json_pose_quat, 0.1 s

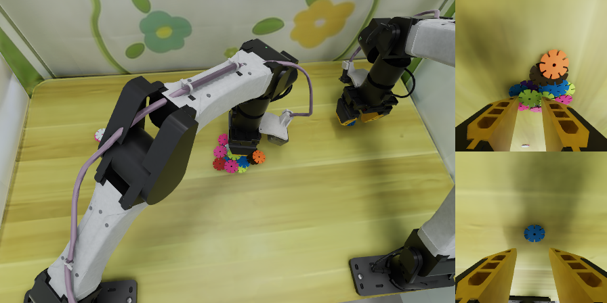R 350 -307 33, -9 0 -100, 9 -100 -1, 45. L 309 -14 24, -4 11 -99, -99 10 6, 31. Camera -5 69 621, 44 -8 -90, -9 -99 5
{"right": {"position": [0.350, -0.307, 0.033], "rotation": [0.001, -0.998, -0.045, 0.045], "gripper": 0.045}, "left": {"position": [0.309, -0.014, 0.024], "rotation": [0.022, -0.670, 0.740, 0.057], "gripper": 0.031}}

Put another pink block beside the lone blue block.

{"right": {"position": [0.354, -0.257, 0.078], "rotation": [-0.008, -0.990, -0.140, 0.015], "gripper": 0.046}, "left": {"position": [0.325, 0.032, 0.055], "rotation": [0.016, -0.734, 0.678, 0.030], "gripper": 0.026}}
